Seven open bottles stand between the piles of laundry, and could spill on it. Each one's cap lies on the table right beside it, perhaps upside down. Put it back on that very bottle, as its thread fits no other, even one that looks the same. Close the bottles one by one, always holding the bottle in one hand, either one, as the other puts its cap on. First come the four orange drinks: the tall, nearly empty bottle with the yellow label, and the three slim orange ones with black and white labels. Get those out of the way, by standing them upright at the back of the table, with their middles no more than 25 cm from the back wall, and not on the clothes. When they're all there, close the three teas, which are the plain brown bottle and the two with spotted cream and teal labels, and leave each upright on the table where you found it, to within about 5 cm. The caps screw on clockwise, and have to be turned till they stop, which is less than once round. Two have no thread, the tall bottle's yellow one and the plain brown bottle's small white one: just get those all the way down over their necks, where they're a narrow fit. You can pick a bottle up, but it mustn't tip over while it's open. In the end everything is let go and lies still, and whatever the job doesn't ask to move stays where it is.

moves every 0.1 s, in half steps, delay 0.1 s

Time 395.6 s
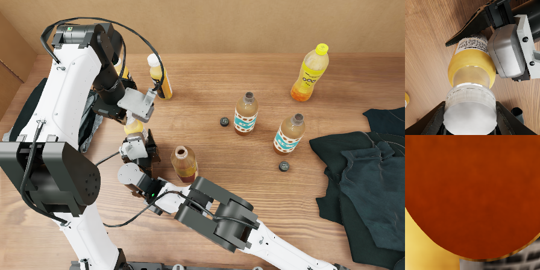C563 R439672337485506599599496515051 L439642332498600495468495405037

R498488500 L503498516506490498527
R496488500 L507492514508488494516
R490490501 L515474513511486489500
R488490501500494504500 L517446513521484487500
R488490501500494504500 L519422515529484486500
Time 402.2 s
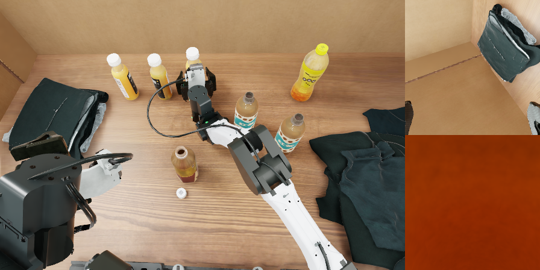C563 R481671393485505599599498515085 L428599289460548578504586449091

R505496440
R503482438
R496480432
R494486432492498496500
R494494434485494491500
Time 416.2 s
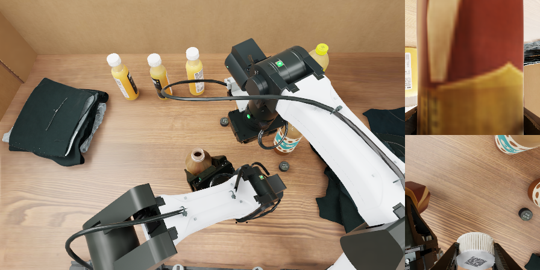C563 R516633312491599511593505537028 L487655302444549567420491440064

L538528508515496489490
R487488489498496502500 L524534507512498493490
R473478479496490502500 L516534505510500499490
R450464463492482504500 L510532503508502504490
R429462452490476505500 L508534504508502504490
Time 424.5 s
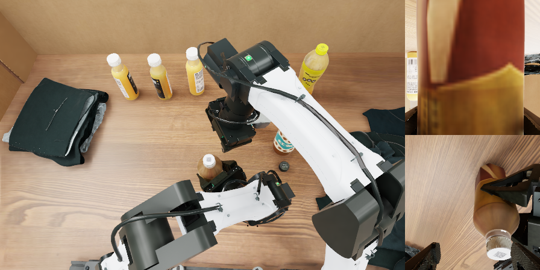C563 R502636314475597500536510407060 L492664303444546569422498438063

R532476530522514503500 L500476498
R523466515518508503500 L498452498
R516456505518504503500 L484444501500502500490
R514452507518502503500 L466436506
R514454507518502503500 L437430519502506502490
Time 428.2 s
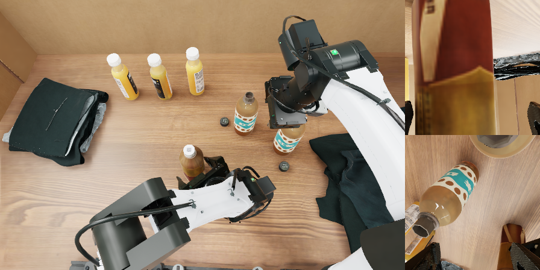C563 R531632326479594526506528404060 L482663302442548566423493437091

R514496491502506500500 L547456475519498477500
R512496491502506500500 L545464484524494465500
R512496491504506500500 L546474494531486446500
R512496491502506502500 L548480503536482432500
R510494493502506502500 L553478513542478420500
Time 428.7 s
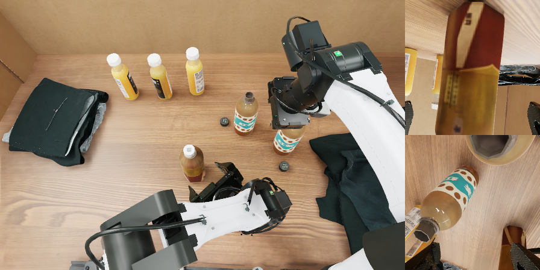C563 R532632326480594527505528404060 L492663298450554568430521432091

R508496498 L547472517545478415500
L539470526547478415500
L536470532550478417500
L530470540550478421500
L525470547550476425500
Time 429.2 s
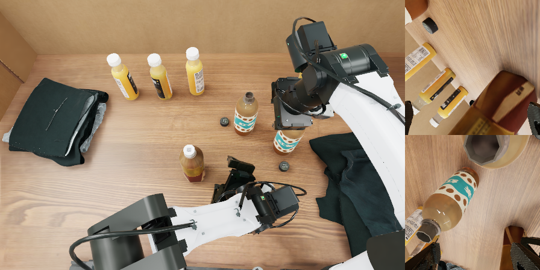C563 R533632325480594528503529404060 L506668303476558578472573437091

L517466553548474427500
L513464555548472425500
L509470554544472426500
L505480552540474428500
L499496550532474430500
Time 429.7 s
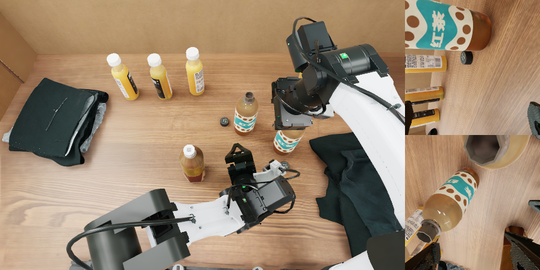C563 R533632325480594528503529404060 L517666315498542591537585462091

L495506546528476432500
L493508546524478427500
L493508546520482423500
L493512550516488421500
L495512552516492419500
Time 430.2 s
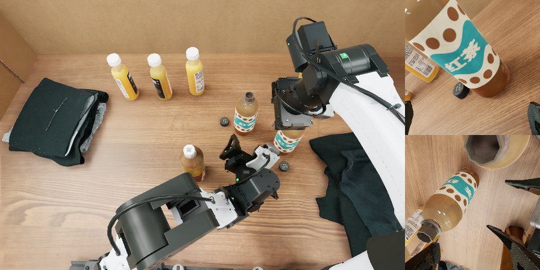C563 R533632325480594528503529404060 L519667327508522597584551482091

L499512554514494423500
L503510554512498429500
L511496549513498441500
L514484541511498453500
L513480525507498474500
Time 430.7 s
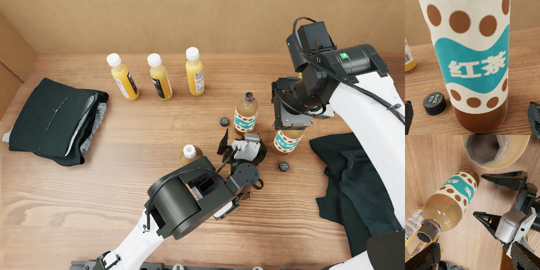C563 R533632325480594528503529404060 L519672336513508599599507487091

L507478516505498488500
L503476510504496496500
L501478510
L501480510504494500500
L499478510504494502500
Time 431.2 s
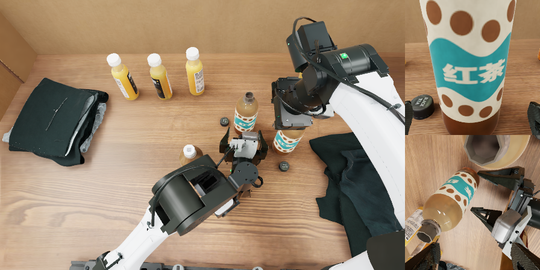C563 R533632325480594528503529404060 L520672337514506599599501486091

L496482508502494502500
L494488506
L496486504
L498484502
L498486502
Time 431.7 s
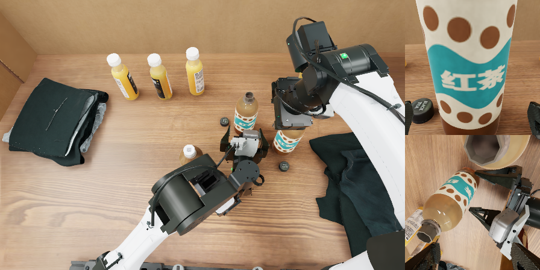C563 R533632325480594528503529404060 L520671338513506599599502487091

L500486502
L502486502
L502486500
L502486500
L502490500
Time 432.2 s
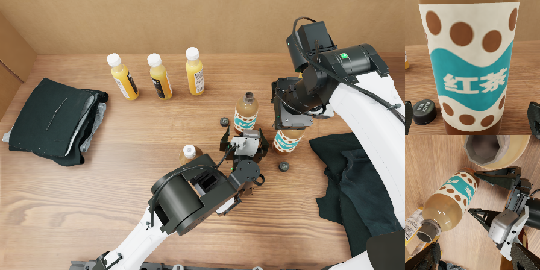C563 R533632325480594528503529404060 L520670338512505599599502488091

hold
hold
hold
L503496516
L506492532
L507490550
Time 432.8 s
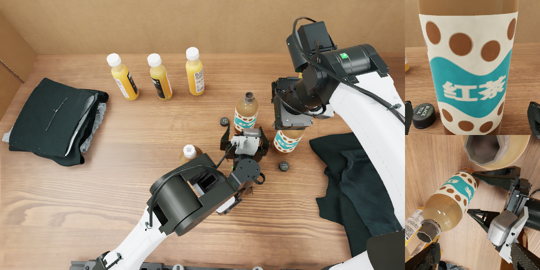C563 R533632325480594528503529404060 L520669340511505599599502489091

L509494558
L511502549
L512516541498508502500
L511530521496508506496
L510536507496508506500
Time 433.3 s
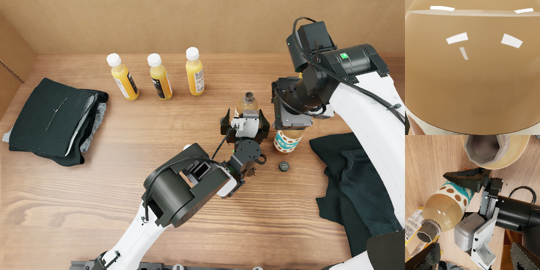C563 R533632325480594528503529404060 L521663351509502600600499491090

L510544497494508508492
L508548498492506508494
L506546498492506508493
L506546496494504506495
L504540496494504506492
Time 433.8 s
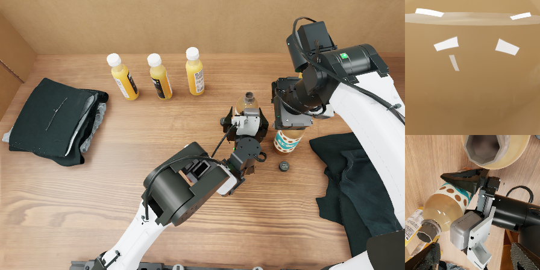C563 R533632325480594528503529404060 L522665351511503599599500489079

L502526498496502504494
L502506500500502500469
L502500500500500500471
L500500500500500500485
L500500500500500500489
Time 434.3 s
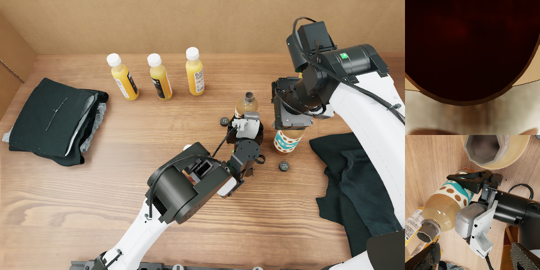C563 R533632325480594528502529404060 L522668351512505599599502488055

L500468500500500500489
L500436498500500500489
L491424484500498500490
L480414471506494496490
L467416452510490491490
L459418442511486487490
